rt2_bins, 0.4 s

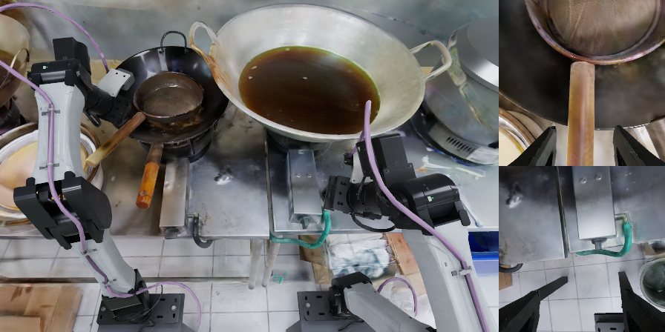R 176 -210 300, 46 15 -87, -12 -96 -23, 56. L 434 315 296, 50 -12 -86, -37 -92 -8, 39. Camera -117 4 856, 56 -3 -83, -2 -100 3

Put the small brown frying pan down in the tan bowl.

0 128 128 128 128 128 128 96 128 128 127 128 128 128 143
